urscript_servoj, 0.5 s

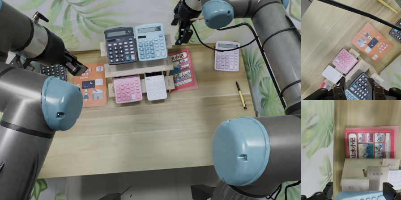R joints 89 -61 71 -99 -75 -94, 695 -119 211, -1 26 -97, -100 -5 -1, 88. L joints 68 -98 93 -100 -97 25, 498 210 385, 19 -21 -96, 75 66 0, 43. Camera 192 27 922, 31 -3 -95, -9 -100 0
servoj([1.5476, -1.0642, 1.2305, -1.7263, -1.3106, -1.6388]) # right
rq_move(0) # right
servoj([1.1855, -1.7103, 1.6273, -1.7501, -1.6998, 0.4441]) # left
rq_move(129) # left

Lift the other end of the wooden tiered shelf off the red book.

servoj([1.5477, -1.0625, 1.2310, -1.7264, -1.3110, -1.6383]) # right
rq_move(1) # right
servoj([0.9845, -1.5160, 1.6321, -1.9133, -1.5785, -0.0085]) # left
rq_move(128) # left
